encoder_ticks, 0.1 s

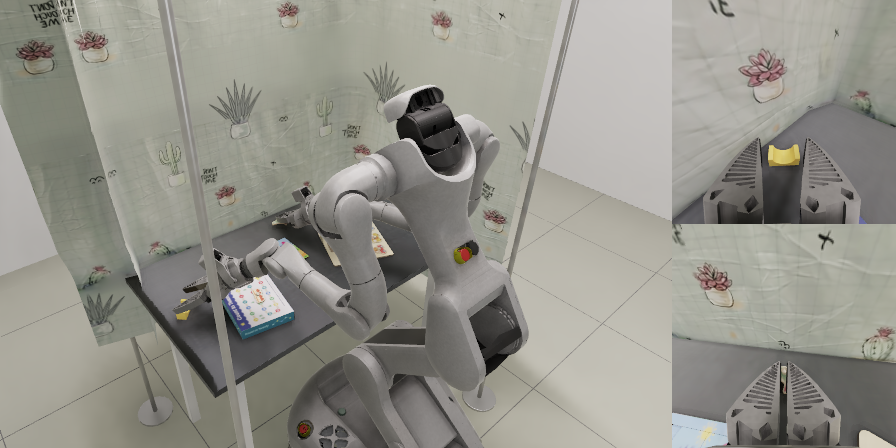R joints -46 -10 -25 -95 21 -32 -20, 675 -69 38, 86 13 -49, 14 -99 -1, 10. L joints 70 -9 -4 -123 -16 36 46, 486 415 55, 60 59 -54, 70 -71 0, 79. Base. Camera -673 810 1103, 63 -54 -56, -65 -76 0
1530,1937,1764,972,2286,1683,1815,10,2850,1944,2005,653,1866,2462,2573,79,0,0,2048

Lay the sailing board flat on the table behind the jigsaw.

1530,1937,1762,984,2286,1695,1817,0,2846,1941,2005,668,1868,2447,2575,80,0,0,2048
